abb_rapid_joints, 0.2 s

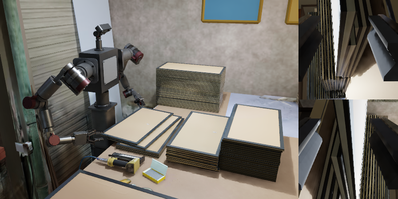R joints 46 -91 -68 -67 -55 -82 -59, 56 -228 56, 58 80 -16, 10 13 99, 38. L joints 118 91 -117 -42 59 -88 67, 140 378 56, 63 -76 -13, -8 10 -99, 38. Camera 935 -1678 932, -32 88 -34, 94 34 0
T_ROB_R: MoveAbsJ [45.5,-91.1,-68.2,-66.7,-55.1,-82.1,-59.5], vmax, fine, tool0;
T_ROB_R: g_MoveTo 38.5;
T_ROB_L: MoveAbsJ [117.9,91.1,-117.1,-42.0,58.7,-87.5,67.4], vmax, fine, tool0;
T_ROB_L: g_MoveTo 38.1;

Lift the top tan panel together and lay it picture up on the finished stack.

T_ROB_R: MoveAbsJ [46.0,-91.6,-68.6,-67.2,-55.6,-81.2,-59.1], vmax, fine, tool0;
T_ROB_R: g_MoveTo 38.1;
T_ROB_L: MoveAbsJ [117.5,91.6,-116.6,-42.7,58.9,-86.6,66.7], vmax, fine, tool0;
T_ROB_L: g_MoveTo 38.0;
